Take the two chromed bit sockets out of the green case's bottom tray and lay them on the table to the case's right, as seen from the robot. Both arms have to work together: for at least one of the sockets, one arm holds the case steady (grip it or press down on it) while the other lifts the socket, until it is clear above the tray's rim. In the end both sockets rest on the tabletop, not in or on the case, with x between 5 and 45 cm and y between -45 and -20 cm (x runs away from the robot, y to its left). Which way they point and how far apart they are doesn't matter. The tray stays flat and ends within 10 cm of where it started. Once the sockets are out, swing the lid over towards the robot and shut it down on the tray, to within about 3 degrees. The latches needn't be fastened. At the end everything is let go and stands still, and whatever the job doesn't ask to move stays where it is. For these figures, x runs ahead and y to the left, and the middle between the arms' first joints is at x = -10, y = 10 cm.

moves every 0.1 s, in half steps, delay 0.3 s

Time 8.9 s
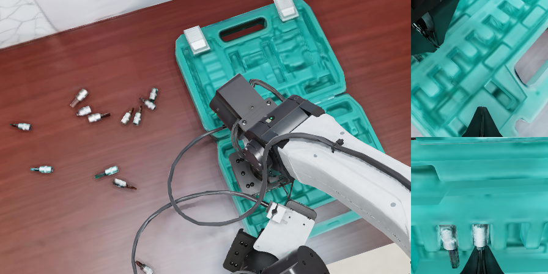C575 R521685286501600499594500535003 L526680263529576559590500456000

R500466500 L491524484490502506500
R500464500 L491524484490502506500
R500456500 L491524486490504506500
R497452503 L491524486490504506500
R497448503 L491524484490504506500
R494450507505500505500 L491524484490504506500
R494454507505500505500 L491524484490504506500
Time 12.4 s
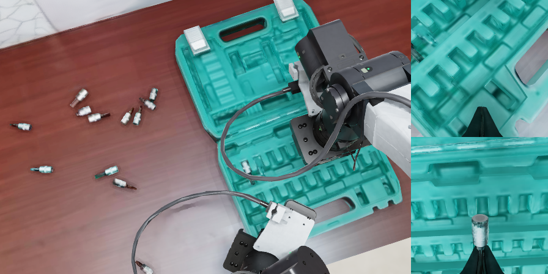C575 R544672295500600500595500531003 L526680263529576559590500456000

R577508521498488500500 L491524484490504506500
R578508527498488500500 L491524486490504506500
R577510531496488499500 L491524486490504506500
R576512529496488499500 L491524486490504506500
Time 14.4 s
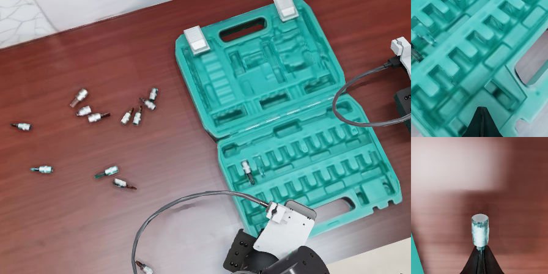C575 R581683308501600502594499534003 L526680263529576559590500456000

R498528489494498501500 L491524486490504506500
R499526487494498501500 L491524484490504506500
R499524487494498501500 L491524484490504506500
R499522487491498502500 L491524484490504506500
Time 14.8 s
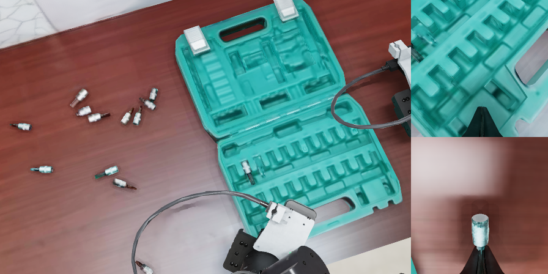C575 R582685308500600502594499535003 L526680263529576559590500456000

R499520487493498503500 L491524486490504506500
R500514492 L491524486490504506500
R501506494 L491524484490504506500
L491524484490504506500
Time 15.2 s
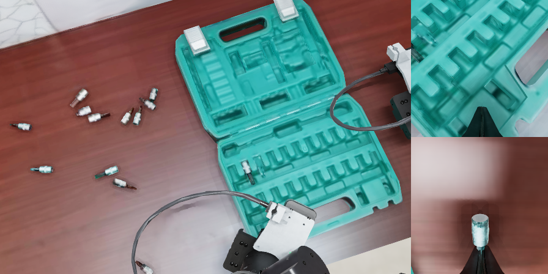C575 R581687307500600500594500535003 L526680263529576559590500456000

L491524486490504506500
L491524486490504506500
L491524486490504506500
L491524484490504506500
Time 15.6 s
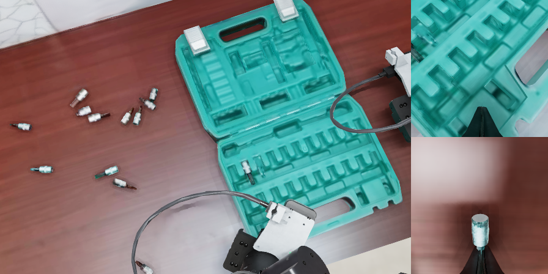C575 R582688306500600499593500536003 L526680263529576559590500456000

R498500500500502500516 L491524484490504506500
R498500500500502500516 L491524484490504506500
R498500500500502500511 L491524484490504506500
L491524484490504506500
L491524486490504506500
L491524484490504506500
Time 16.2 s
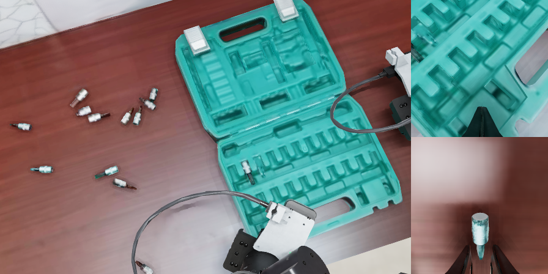C575 R582688306500600499593500536018 L526680263529576559590500456000

R500478502 L491524484490504506500
R500458502 L491524486490504506500
R484424497 L491524484490504506500
R470392496 L491524484490504506500
R446404486 L491524484490504506500
R424434473 L491524484490504506500
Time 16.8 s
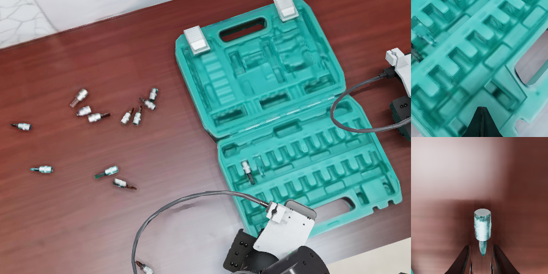C575 R581686305499600497594502535018 L526680263529576559590500456000

R416468461 L491524486490504506500
R415488457494504501500 L491524484490504506500
R419492460496506499500 L491524484490504506500
R419490466500506500500 L491524484490504506500
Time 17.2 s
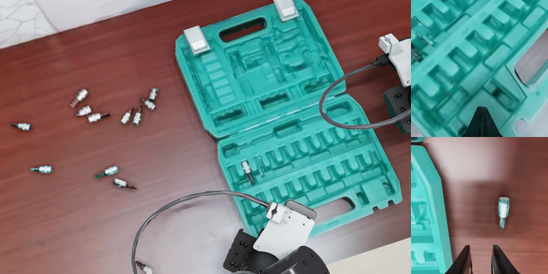C575 R573675305500600501593500537018 L526680263529576559590500456000

R419488466504508499500 L491524484490504506500
R420488470504510499500 L491524486490504506500
R420488472504510499500 L491524484490504506500
R420490474504510501500 L491524484490504506500
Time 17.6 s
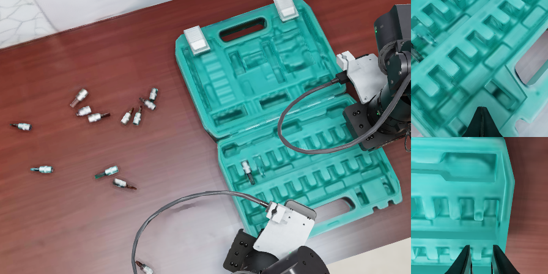C575 R557676298500600497592501539018 L526680263529576559590500456000

R420490472504510501500 L491524484490504506500
R422490473506510501500 L491524484490504506500
R420488474506510501500 L491524484490504506500
R420490474506510501500 L491524486490504506500
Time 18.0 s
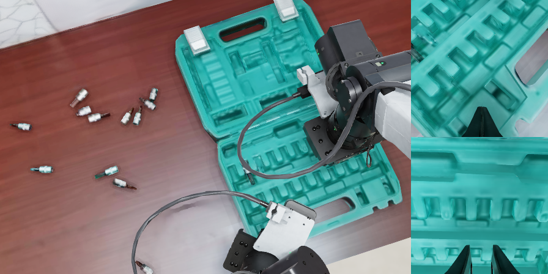C575 R543677293501600496592500539018 L526680263529576559590500456000

R423490479506510501500 L491524484490504506500
R443490490505510503500 L491524484490504506500
R451490498505510503500 L491524486490504506500
R455492500505510503500 L491524486490504506500
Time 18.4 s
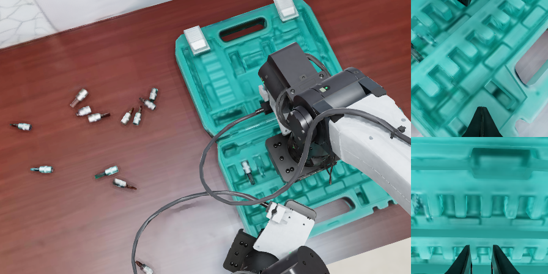C575 R530677287502600497592500539018 L526680263529576559590500456000

R453492502505506503500 L491524484490504506500
R455490500505504503500 L491524484490504506500
R462490504505504503500 L491524486490504506500
R468490505505504503500 L491524484490504506500
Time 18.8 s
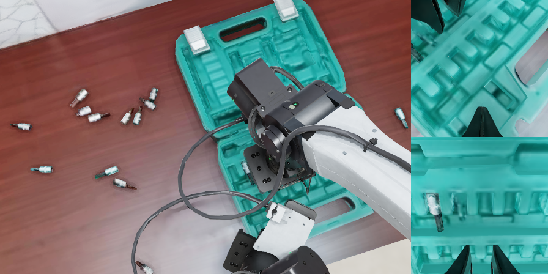C575 R525677285502600497593499537018 L526680263529576559590500456000

R470490506505504503500 L491524484490504506500
R472490506505502503500 L491524484490504506500
R472490508 L491524484490504506500
R472490508 L491524486490504506500
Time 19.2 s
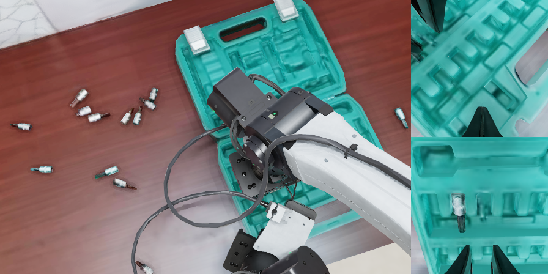C575 R520677283502600497593499536018 L526680263529576559590500456000

R477490509 L491524484490504506500
R481490510 L491524484490504506500
R487490512 L491524484490504506500
R487490512 L491524486490504506500
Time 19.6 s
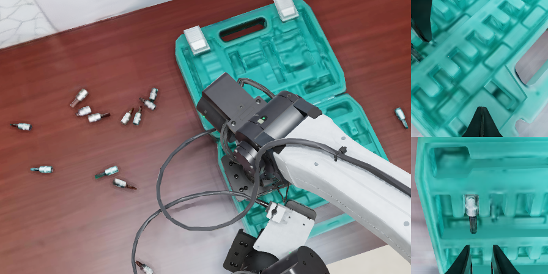C575 R517677283502600498593499536018 L526680263529576559590500456000

R487490512 L491524484490504506500
R488490510 L491524484490504506500
R490490508 L491524484490504506500
R495494505 L491524484490504506500
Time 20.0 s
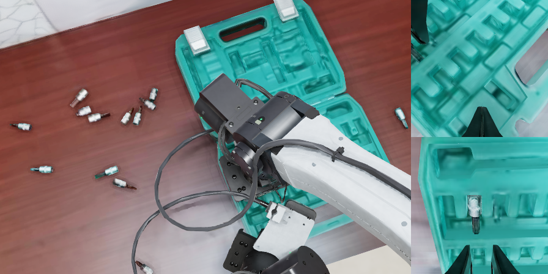C575 R517677283501600498594499535018 L526680263529576559590500456000

R497498503 L491524484490504506500
R500498500 L491524484490504506500
L491524486490504506500
L491524484490504506500
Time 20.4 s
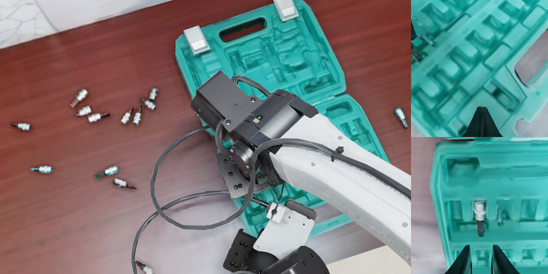C575 R516676284500600500594500535018 L526680263529576559590500456000

L491524484490504506500
R500514500 L491524484490504506500
R500526500 L491524484490504506500
R502534500498502500500 L491524486490504506500
R505538495 L491524484490504506500
R506530493 L491524484490504506500
R507526495 L491524484490504506500
R507526495 L491524484490504506500
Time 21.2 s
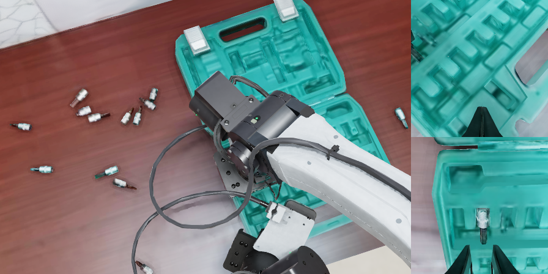C575 R515679285500600500594500535018 L526680263529576559590500456000

R508530493 L491524484490504506500
R510532492 L491524484490504506500
R508528493 L491524484490504506500
R508520493 L491524486490504506500
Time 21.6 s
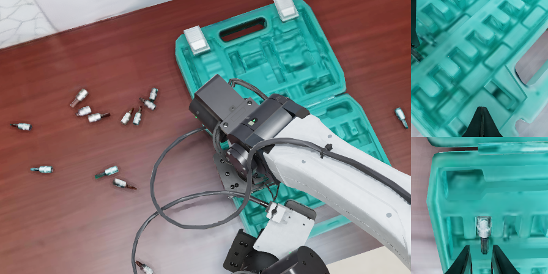C575 R515681285499600500594501535018 L526680263529576559590500456000

R508514493 L491524486490504506500
R510512494 L491524484490504506500
R510512492 L491524484490504506500
R510512492 L491524484490504506500
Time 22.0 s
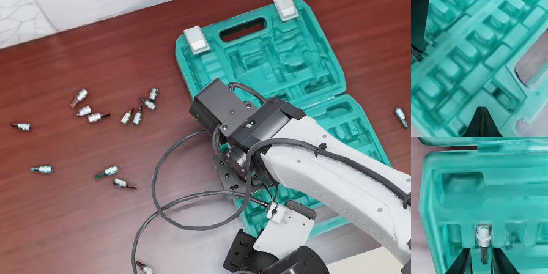C575 R515683285499600500594501535018 L526680263529576559590500456000

R508510493 L491524484490504506500
R505504497 L491524484490504506500
L491524486490504506500
L491524486490504506500
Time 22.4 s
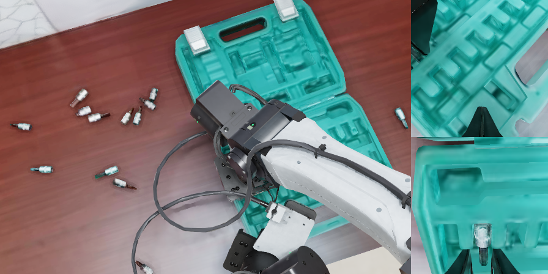C575 R516684284500600500594500535018 L526680263529576559590500456000

L491524484490504506500
L491524484490504506500
L491524484490504506500
L491524484490504506500
R500502498498500500494 L491524484490504506500
R500502498498500500494 L491524484490504506500
R500500498500500500491 L491524484490504506500
R500498498500500500492 L491524486490504506500
R500498498500500500494 L491524484490504506500
